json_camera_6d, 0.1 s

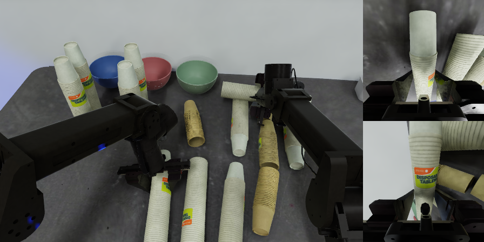R 240 -85 802, 3 -18 98, -13 97 18, 50. L -52 171 636, 18 80 58, 98 -11 -17, 50. Camera 607, 0 -68 -73
{"right": {"position": [0.240, -0.085, 0.802], "rotation": [0.991, 0.130, -0.003, -0.128, 0.975, 0.184], "gripper": 0.050}, "left": {"position": [-0.052, 0.171, 0.636], "rotation": [0.071, -0.595, 0.801, 0.981, -0.105, -0.166], "gripper": 0.050}}

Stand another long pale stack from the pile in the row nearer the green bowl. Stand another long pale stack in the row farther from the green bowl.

{"right": {"position": [0.239, -0.084, 0.802], "rotation": [0.992, 0.124, -0.009, -0.121, 0.975, 0.185], "gripper": 0.034}, "left": {"position": [-0.052, 0.171, 0.636], "rotation": [0.071, -0.596, 0.800, 0.980, -0.106, -0.166], "gripper": 0.033}}
